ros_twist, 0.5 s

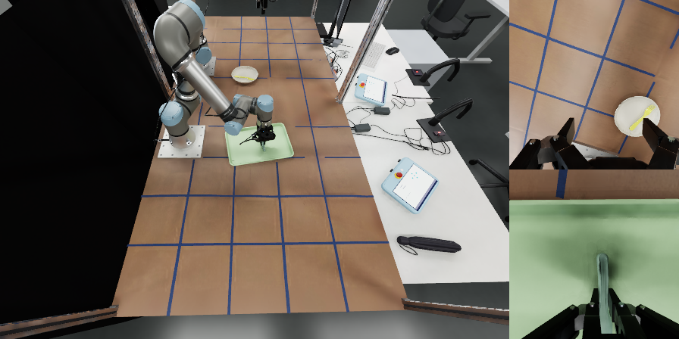R 473 -397 23, 0 0 -100, -98 -18 0, 15. L 468 463 342, -4 -1 -100, 34 -94 0, 88. Camera 408 -1135 988, 1 50 -87, 100 -1 1

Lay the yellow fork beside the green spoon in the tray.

right_twist: {linear: {x: 0.001, y: 0.001, z: 0.013}, angular: {x: 0.00, y: 0.00, z: 0.00}}
right_gripper: {position: 0.028}
left_twist: {linear: {x: 0.000, y: 0.000, z: 0.000}, angular: {x: 0.00, y: 0.00, z: 0.00}}
left_gripper: {position: 0.088}
